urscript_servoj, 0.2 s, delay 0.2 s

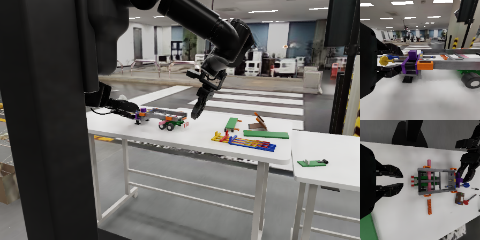R joints -39 -52 56 -94 -6 32 58, 447 -219 85, 5 41 -91, 99 -13 0, 19. L joints -8 33 -54 -95 -50 40 1, 495 156 52, 90 -12 -42, -42 5 -91, 29. Camera -728 -628 412, 89 37 -27, 39 -92 0
servoj([-0.6784, -0.8989, 0.9807, -1.6435, -0.0977, 0.5546, 1.0152]) # right
rq_move(206) # right
servoj([-0.1344, 0.5729, -0.9351, -1.6557, -0.8661, 0.6939, 0.0158]) # left
rq_move(183) # left

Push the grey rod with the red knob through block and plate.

servoj([-0.1073, 0.5993, -0.9354, -1.7170, -0.8806, 0.7230, 0.0011]) # left
rq_move(174) # left
